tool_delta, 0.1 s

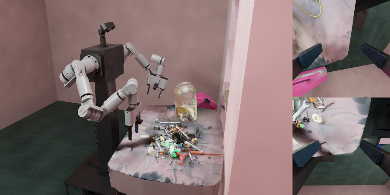R -76 735 1371, 0 100 0, -32 0 -95, 94. L 63 731 2066, -23 96 18, -94 -26 22, 94. Camera 919, 0 34 94, 100 0 0

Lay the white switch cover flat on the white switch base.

R502500498500500500500 L564496530501511505500
